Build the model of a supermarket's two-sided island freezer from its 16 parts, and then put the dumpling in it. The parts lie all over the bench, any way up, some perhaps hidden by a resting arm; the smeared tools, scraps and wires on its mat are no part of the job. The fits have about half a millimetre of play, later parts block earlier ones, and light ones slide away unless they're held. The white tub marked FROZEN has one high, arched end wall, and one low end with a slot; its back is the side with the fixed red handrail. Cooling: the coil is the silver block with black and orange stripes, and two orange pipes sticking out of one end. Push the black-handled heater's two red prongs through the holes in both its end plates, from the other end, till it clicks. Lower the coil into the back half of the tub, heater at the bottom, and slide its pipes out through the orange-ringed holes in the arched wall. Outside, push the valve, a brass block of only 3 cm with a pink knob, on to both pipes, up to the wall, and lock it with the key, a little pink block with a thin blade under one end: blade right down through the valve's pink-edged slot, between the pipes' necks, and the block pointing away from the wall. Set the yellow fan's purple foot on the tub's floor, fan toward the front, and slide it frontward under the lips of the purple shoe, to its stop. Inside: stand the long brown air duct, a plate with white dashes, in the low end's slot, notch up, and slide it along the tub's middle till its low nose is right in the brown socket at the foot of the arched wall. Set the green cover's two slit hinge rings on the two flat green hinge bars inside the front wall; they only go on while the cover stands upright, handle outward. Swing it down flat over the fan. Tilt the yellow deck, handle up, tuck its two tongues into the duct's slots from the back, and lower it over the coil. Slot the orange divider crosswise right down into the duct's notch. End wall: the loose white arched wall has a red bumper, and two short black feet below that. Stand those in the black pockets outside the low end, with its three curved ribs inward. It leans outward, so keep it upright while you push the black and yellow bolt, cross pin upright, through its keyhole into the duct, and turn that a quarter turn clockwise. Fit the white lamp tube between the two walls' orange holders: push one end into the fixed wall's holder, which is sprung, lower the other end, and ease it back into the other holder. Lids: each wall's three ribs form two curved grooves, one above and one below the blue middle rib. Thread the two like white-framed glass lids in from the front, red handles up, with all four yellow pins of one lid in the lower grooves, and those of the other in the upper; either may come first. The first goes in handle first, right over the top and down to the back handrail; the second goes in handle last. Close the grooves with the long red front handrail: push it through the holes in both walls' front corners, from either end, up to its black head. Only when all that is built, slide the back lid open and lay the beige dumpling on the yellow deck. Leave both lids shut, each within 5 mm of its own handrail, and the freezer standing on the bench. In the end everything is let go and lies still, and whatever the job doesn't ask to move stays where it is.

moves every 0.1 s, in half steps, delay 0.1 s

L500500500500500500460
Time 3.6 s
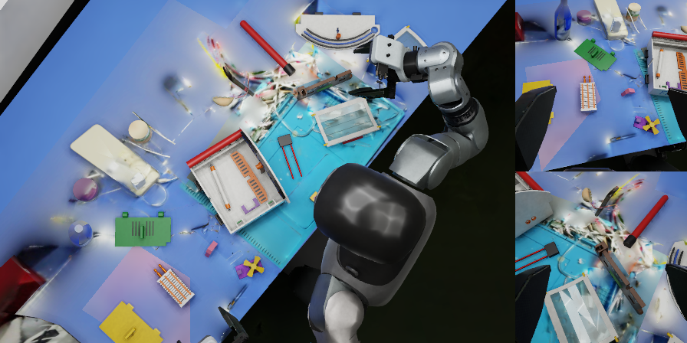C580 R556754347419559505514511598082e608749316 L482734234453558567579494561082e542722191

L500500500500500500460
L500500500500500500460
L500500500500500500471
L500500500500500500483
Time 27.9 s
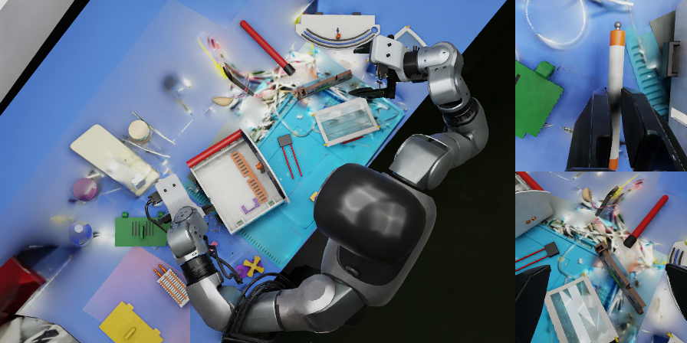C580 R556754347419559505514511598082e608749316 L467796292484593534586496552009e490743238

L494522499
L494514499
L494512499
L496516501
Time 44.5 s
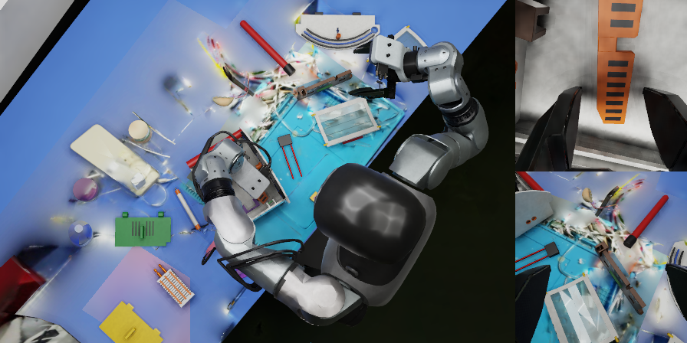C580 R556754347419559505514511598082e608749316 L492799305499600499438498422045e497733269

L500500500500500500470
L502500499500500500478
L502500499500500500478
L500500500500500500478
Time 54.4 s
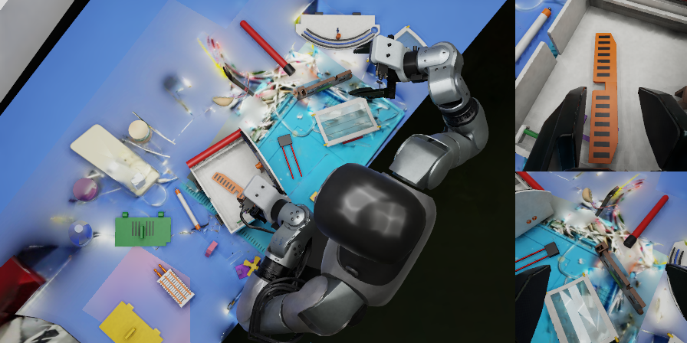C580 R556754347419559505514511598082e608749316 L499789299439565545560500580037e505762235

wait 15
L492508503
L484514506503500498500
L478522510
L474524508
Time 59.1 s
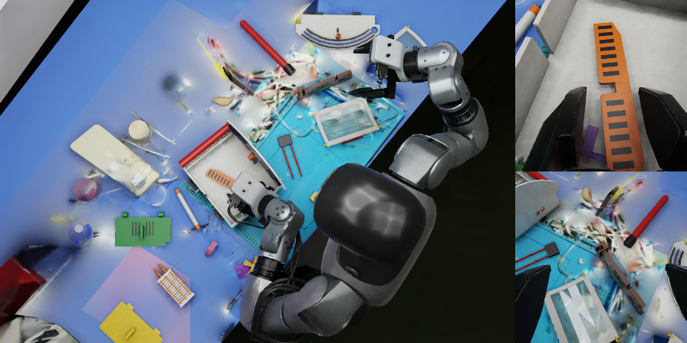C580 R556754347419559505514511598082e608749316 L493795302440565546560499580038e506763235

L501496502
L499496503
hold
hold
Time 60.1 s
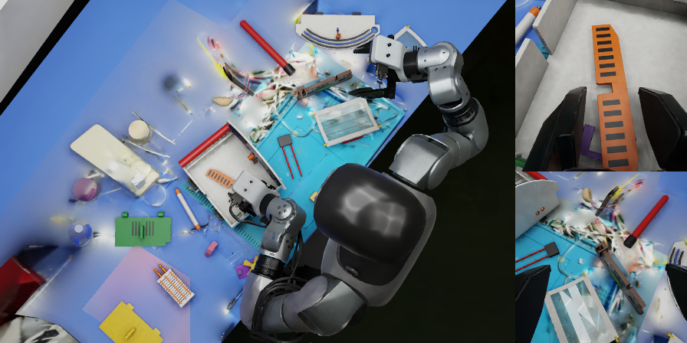C580 R556754347419559505514511598082e608749316 L494795303439565546560499580038e506763235

L494504499
hold
L496502498
L496502498
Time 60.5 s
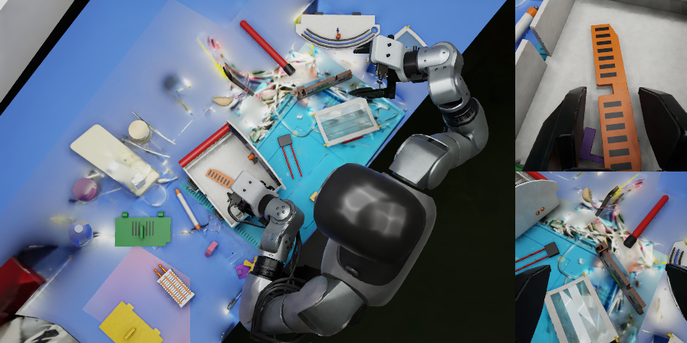C580 R556754347419559505514511598082e608749316 L493795303440565547561498579038e506763235

L496502498
L496502498
L496502498
L496502498
L496502498
L498502497
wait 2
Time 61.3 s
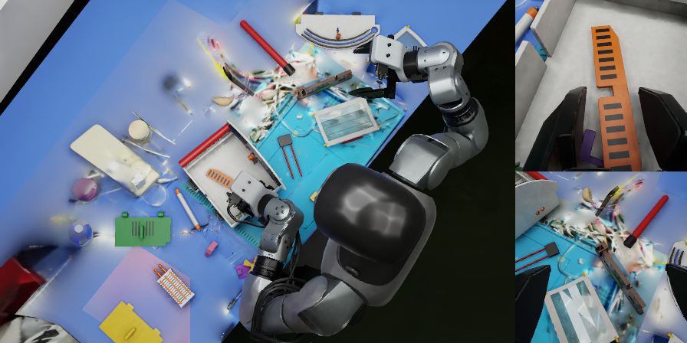C580 R556754347419559505514511598082e608749316 L493795303440565548561497580038e506763235

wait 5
L503498501498498501500
L504494502498496504500
L505494504
L506494506
L506496506
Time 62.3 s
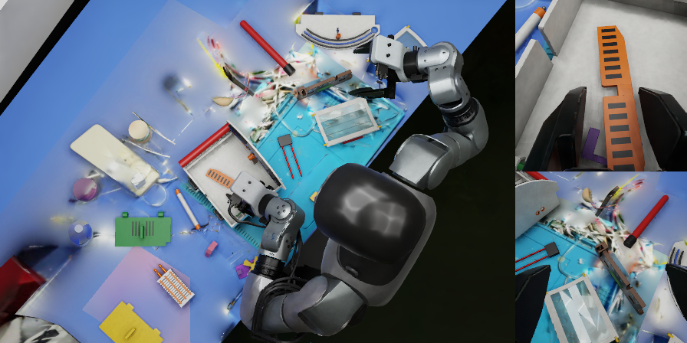C580 R556754347419559505514511598082e608749316 L493795302438564545558499581038e506763235

L504496507
L506496508
L506496508
L506496508
L506496508
L504496507
L504496507
L504496507
L506496508
L506496508
L503500505502504499500
L499502503502506496500
L501502504502506496500
hold
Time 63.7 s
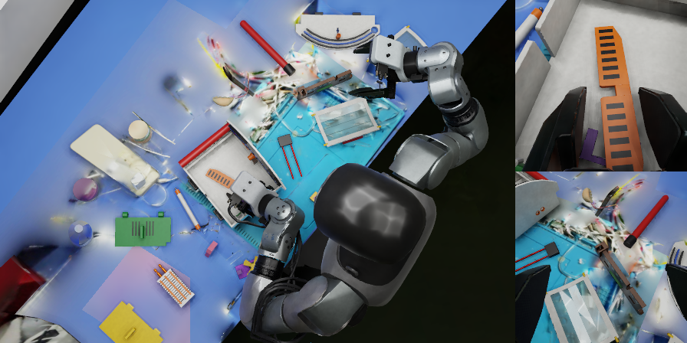C580 R556754347419559505514511598082e608749316 L493795303439564547560499580038e506763235

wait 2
L500502500
L498504501
L498504501
L500504500
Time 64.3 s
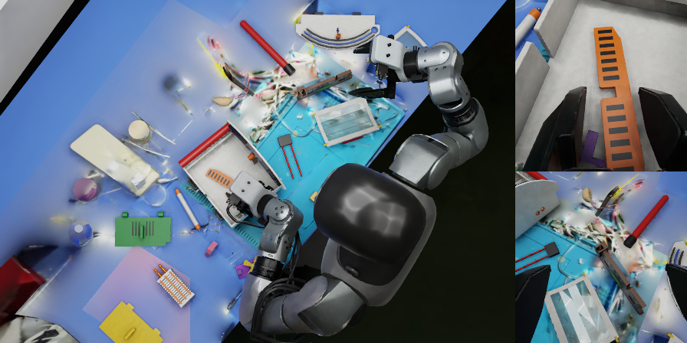C580 R556754347419559505514511598082e608749316 L493795303440564547560498580038e506763235

L499504498
L502504499
L502504499
L501504497
L501504497
L501504497
L501504497
L502504499
L499504498
L499504498
hold
L500502500498500501462
L502502499498500501462
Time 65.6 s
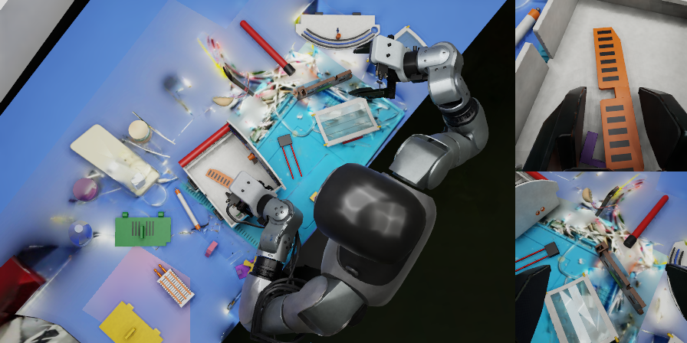C580 R556754347419559505514511598082e608749316 L493795303440564548560497580030e506763235

L502504499498500501478
L507504503
L509506503
L509504503
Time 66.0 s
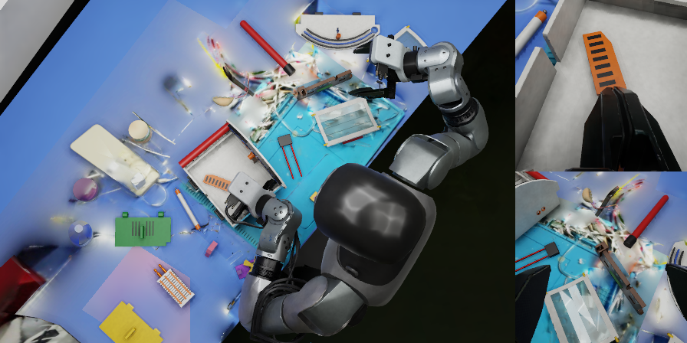C580 R556754347419559505514511598082e608749316 L491795303438564546559498581000e506763235

L509504503
L507492507
L504478509498500501500
L502468511
L497460514
L498460516
L498460516
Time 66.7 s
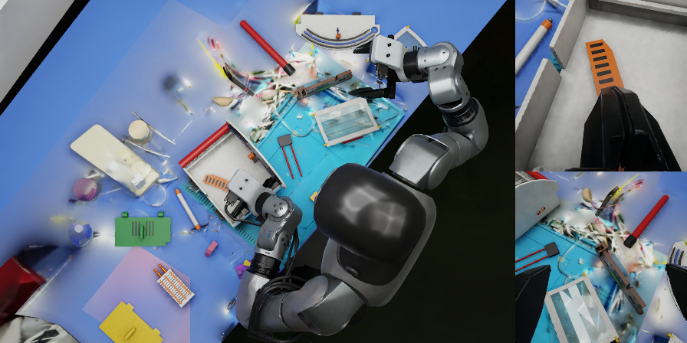C580 R556754347419559505514511598082e608749316 L491792303438565544558501581000e504762236

L497458517
L496458515
L493460512e495496511
L495460511e497498509
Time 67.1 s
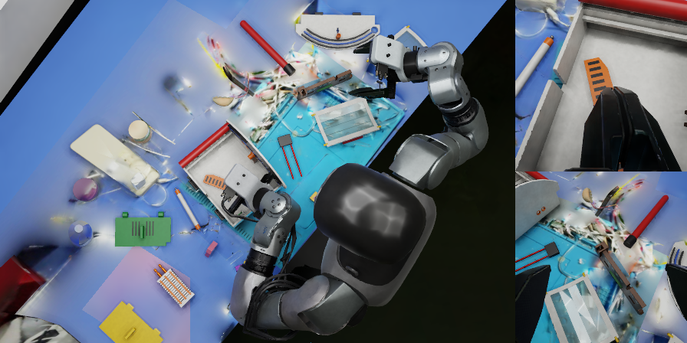C580 R556754347419559505514511598082e608749316 L490786304438565544559500581000e502760238

L495470511
L501482509
L501486509
L501486509
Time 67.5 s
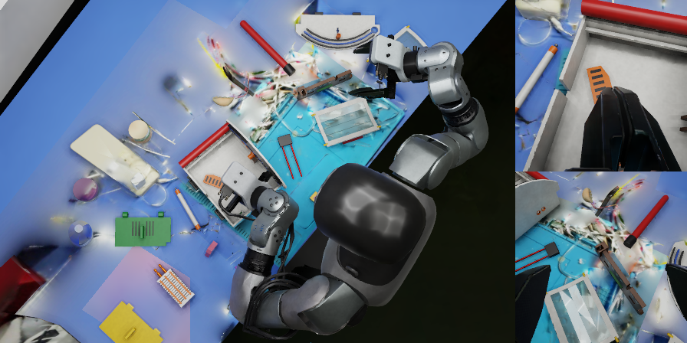C580 R556754347419559505514511598082e608749316 L489783304438565544558501581000e502760239

L503488508
L503488508
L501488509
L501488509
L501488509
L501488509
L501488509
L501488509
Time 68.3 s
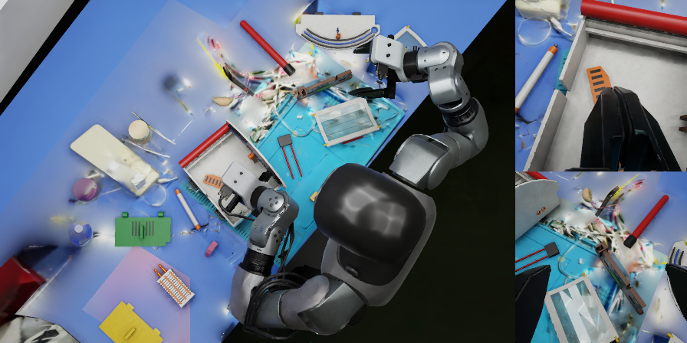C580 R556754347419559505514511598082e608749316 L489783305438565544559500581000e502760239

L502492506
L502496503
hold
hold
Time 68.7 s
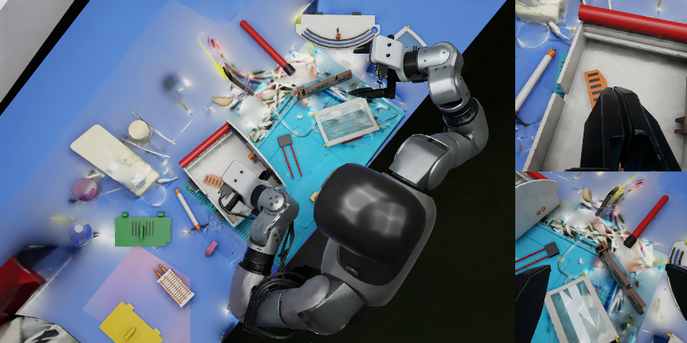C580 R556754347419559505514511598082e608749316 L489782305438564545559500581000e502760239

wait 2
L501498502502500499538
L501498502502500499538
L500498500500500500526
L500500500500500500507
hold
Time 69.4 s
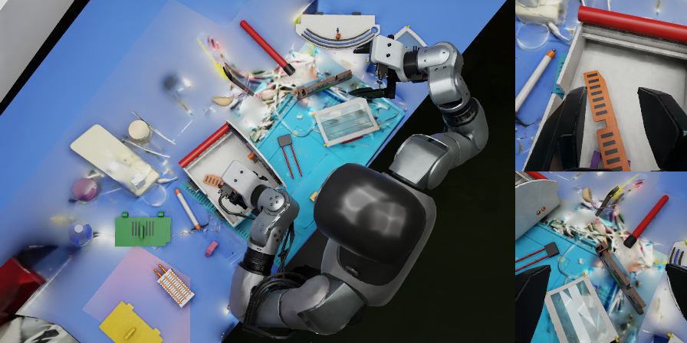C580 R556754347419559505514511598082e608749316 L489782305438564546559499581037e502760239

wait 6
L503512498498490494500
L505522497495478489500
L502530492494472487500
L498528489494474487500
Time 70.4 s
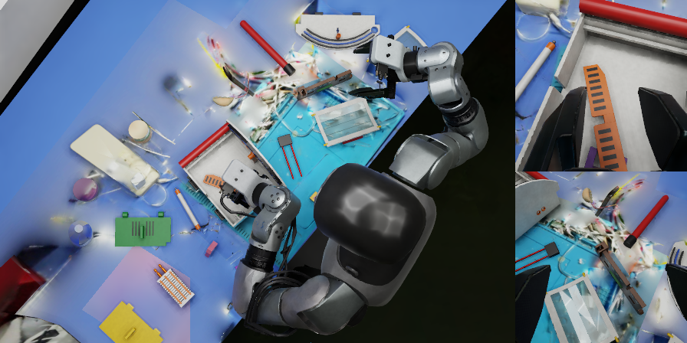C580 R556754347419559505514511598082e608749316 L490784306438567541554499584037e504761241

L495524489496480491500
L496514493498486494500
L496512493498490497506
L496512493497488495506
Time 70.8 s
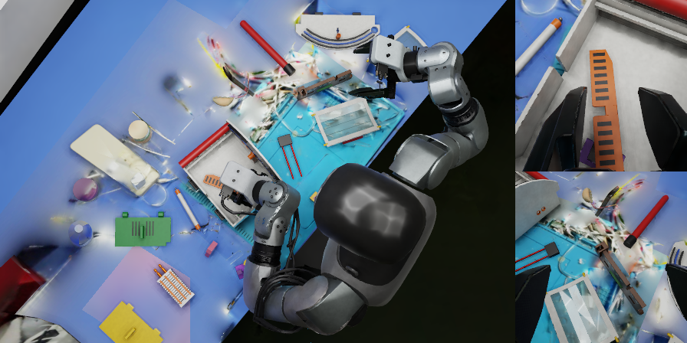C580 R556754347419559505514511598082e608749316 L489788304438572533544497590039e509765243

L498516494496486493500e544524512
L496516493495486496500
L490510492496490501500
L497506495
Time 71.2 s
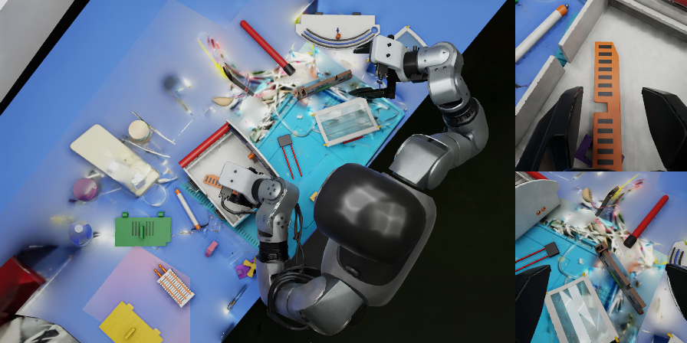C580 R556754347419559505514511598082e608749316 L489790303439574527537497593043e515768245

L502504499
L504504499
L504504499
L504504499
L504504499
L504504499
L506504501
L506502501
L506502501
L504502499
L506502501
L506502501
L503502501
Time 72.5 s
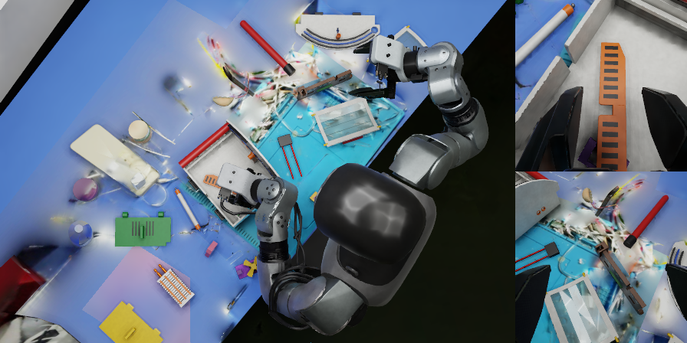C580 R556754347419559505514511598082e608749316 L488791303438574525535498594043e516769245

L501510504501504497500
L496518508501506497500
L491522508
L490520507
L489516505
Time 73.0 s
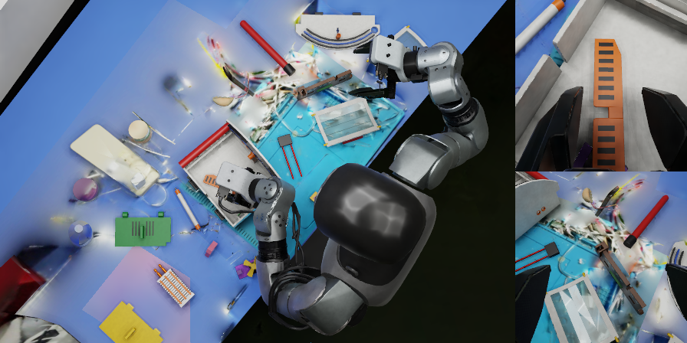C580 R556754347419559505514511598082e608749316 L488794304440576527537497593043e516769245

L489512505e509504503
L489510505e511504505
L488512503
L492512503
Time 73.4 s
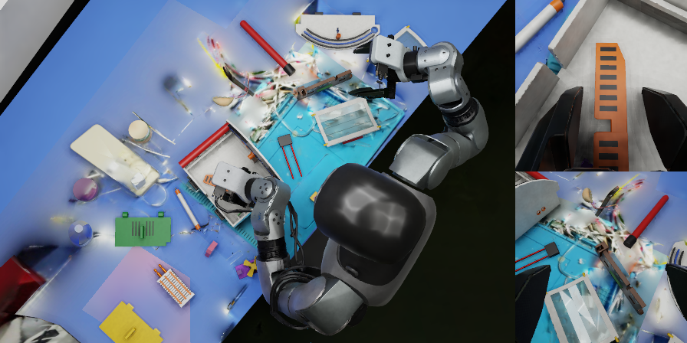C580 R556754347419559505514511598082e608749316 L485796305440575527537497593043e516769245

L498508504
hold
hold
hold
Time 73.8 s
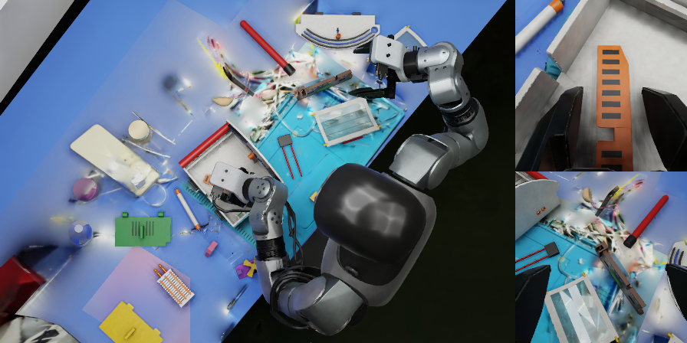C580 R556754347419559505514511598082e608749316 L485797305440575526537497593043e516769245

hold
L503500501502500499460
L503500501502500499460
L502500499500500500472
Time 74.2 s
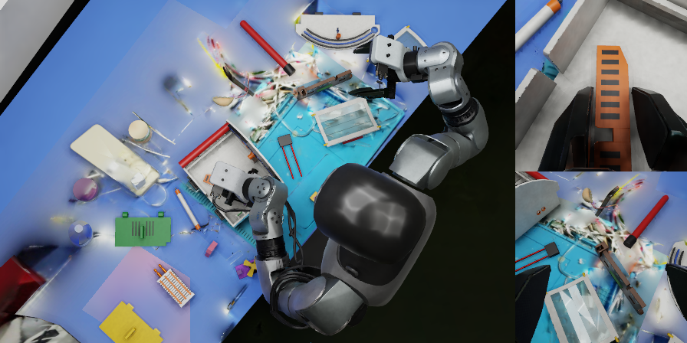C580 R556754347419559505514511598082e608749316 L485797305440575527537497593028e516769245

L502500499500500500477
L502500499500500500477
L502500499500500500477
L499488503499504498490
L499478506497510499490
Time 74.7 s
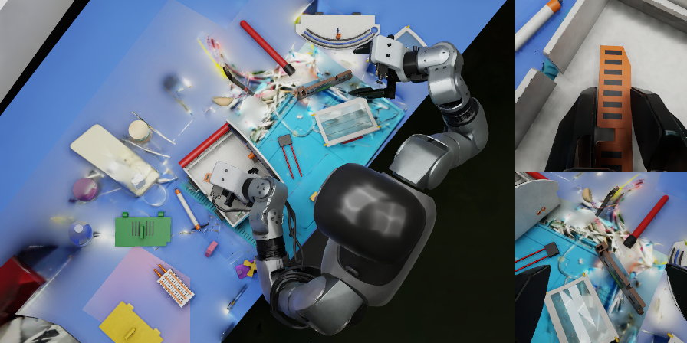C580 R556754347419559505514511598082e608749316 L485797305440575527537497593023e516769245

L496468508498514501490
L494466509500514500490
L493466507500512500490
L494466509500512500490
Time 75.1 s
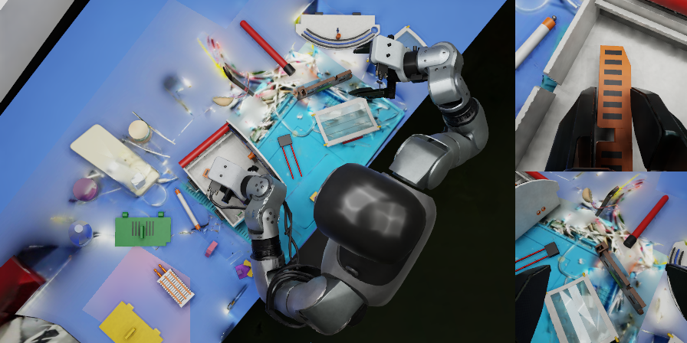C580 R556754347419559505514511598082e608749316 L485792307442575531544497590023e514767246

L493466507500512500490
L491466508500512500490e492492513
L491466508500512500490e492492513
L491464508501512502490
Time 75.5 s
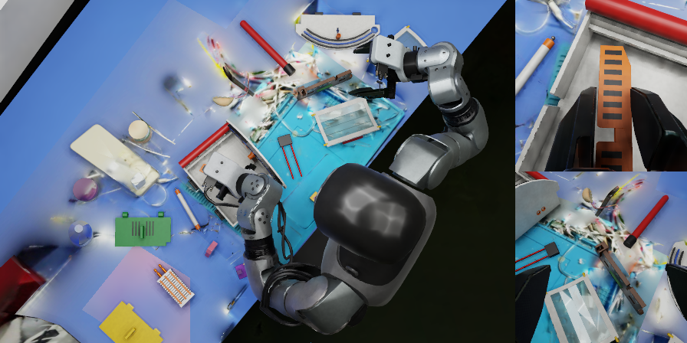C580 R556754347419559505514511598082e608749316 L483787308444576534549497587023e511766248

L494474506501508502490
L497488502
L496494501
L497494502
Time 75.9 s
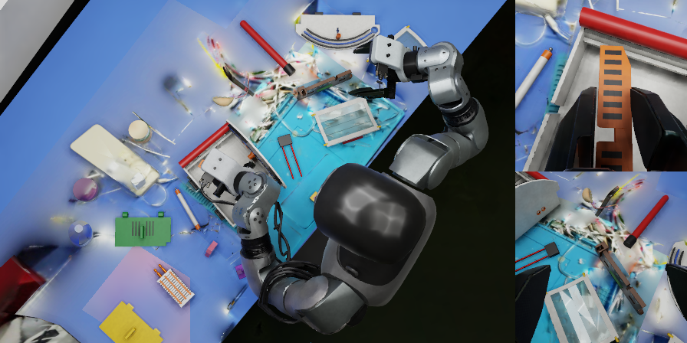C580 R556754347419559505514511598082e608749316 L483784309446575537553497585023e510765249

L497494502
L497496499
L497496499
L498496501
L498496501
L497496499
L497496499
L497496499
L498496501
L483488482498498489490
L470478465496496476490
L461484445499492474490
L464500435503490479490
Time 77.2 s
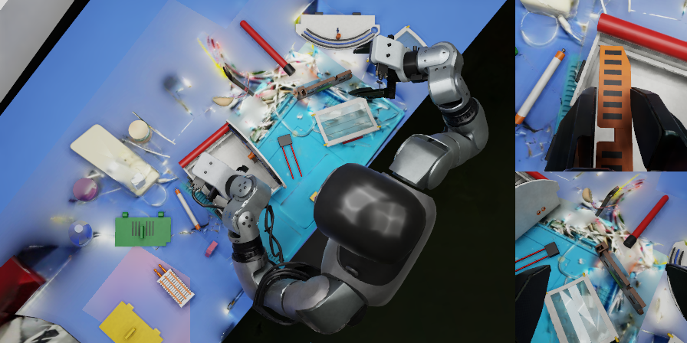C580 R556754347419559505514511598082e608749316 L480782306449578535552495586023e507763248

L467506436508488483490
L476498461508492490490
L479498458505490497490
L480504444502486499490
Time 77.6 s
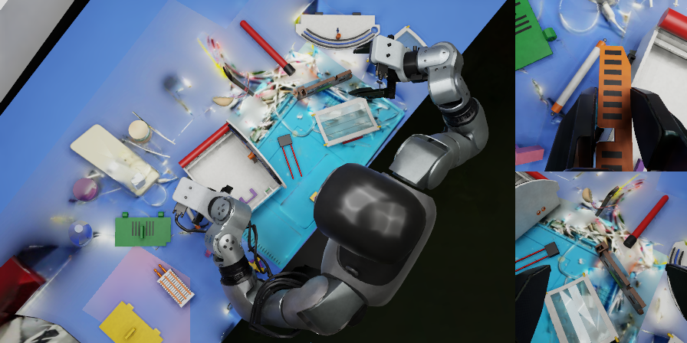C580 R556754347419559505514511598082e608749316 L474784295455584532544490589023e503761239

L472508425498480501490
L481500453501488502490
L482498452501486502490e503490457
L483502439498482501490e506488448
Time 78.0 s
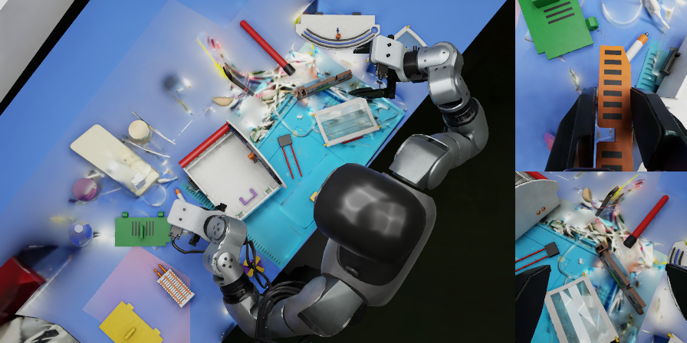C580 R556754347419559505514511598082e608749316 L471786284453584526536491593023e506762230

L481506421497474502490
L488498453499482503490
L486494450498482504490
L484496433495480503490
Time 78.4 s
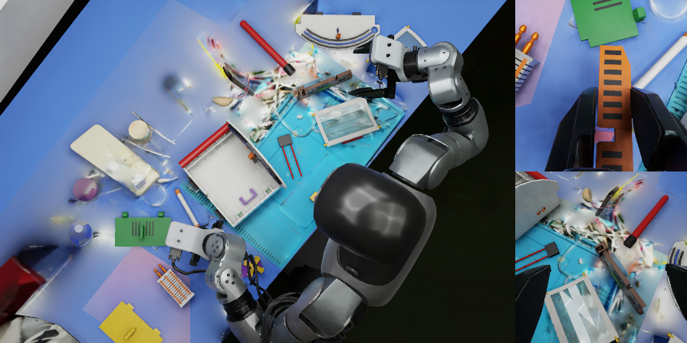C580 R556754347419559505514511598082e608749316 L469788273451585519525493597023e508761222

L484502415492474503490
L487496444496482505490
L487494444496480505490
L486494432493478504490e513478458
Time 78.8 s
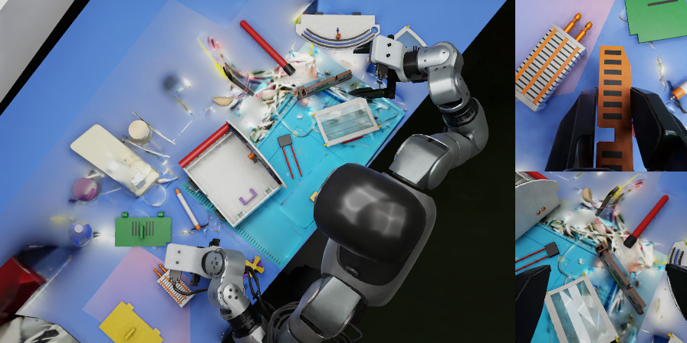C580 R556754347419559505514511598082e608749316 L468789262449586509515498599023e511760217

L486496413491472504490e517472450
L487494444496482505490
L492494448498480504490
L492492433495474503490
